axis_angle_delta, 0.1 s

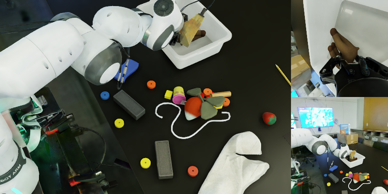R 782 384 33, 44 31 -84, -75 -37 -54, 52. Camera 160 -499 1048, 27 52 -81, 89 -46 0

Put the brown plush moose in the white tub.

position: 0.9 -0.1 1.0; rotation: 0.72 -0.19 0.67 0.9; gripper: 1.2
